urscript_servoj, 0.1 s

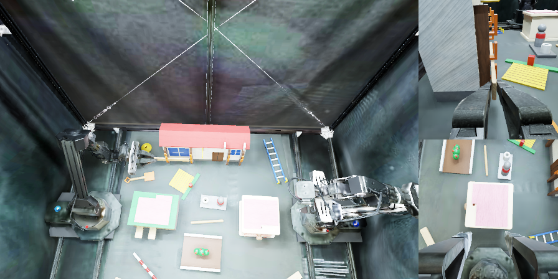R joints -1 -50 20 1 92 0, -5 -300 342, 0 45 -89, 100 1 1, 37. L joints 87 32 50 87 -90 -6, 248 236 62, -1 -100 -1, -100 1 -1, 5. Camera -216 4 1238, 43 -1 -90, 2 -100 2
servoj([-0.0092, -0.8725, 0.3452, 0.0093, 1.6061, -0.0030]) # right
rq_move(107) # right
servoj([1.5200, 0.5671, 0.8703, 1.5202, -1.5717, -0.1118]) # left
rq_move(235) # left

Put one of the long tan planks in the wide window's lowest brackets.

rq_move(106) # right
servoj([1.5081, 0.5689, 0.8639, 1.5110, -1.5712, -0.1109]) # left
rq_move(255) # left
